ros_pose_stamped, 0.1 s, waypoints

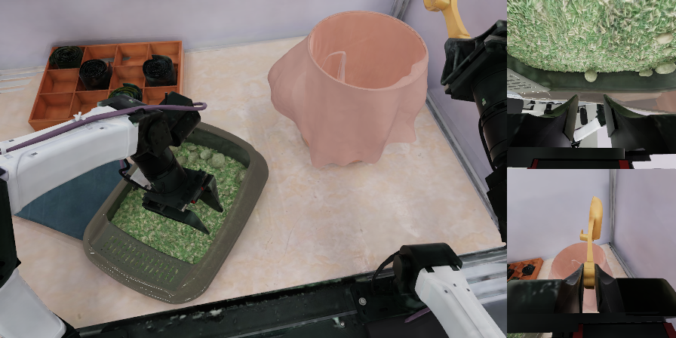R 236 -349 384, 97 -22 9, -20 -96 -18, 15. L 184 35 94, -21 -25 -95, 79 -61 -1, 42. Camera -113 4 716, 52 -10 -85, -19 -98 0
right_pose: {position: {x: 0.2356, y: -0.3493, z: 0.3836}, orientation: {x: 0.660, y: -0.134, z: 0.739, w: 0.016}}
right_gripper: {position: 0.0155}
left_pose: {position: {x: 0.1840, y: 0.0353, z: 0.0944}, orientation: {x: 0.885, y: 0.436, z: -0.149, w: 0.066}}
left_gripper: {position: 0.0421}

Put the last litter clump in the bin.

right_pose: {position: {x: 0.2356, y: -0.3493, z: 0.3837}, orientation: {x: 0.660, y: -0.134, z: 0.739, w: 0.016}}
right_gripper: {position: 0.0000}
left_pose: {position: {x: 0.1865, y: 0.0209, z: 0.0702}, orientation: {x: 0.885, y: 0.436, z: -0.148, w: 0.068}}
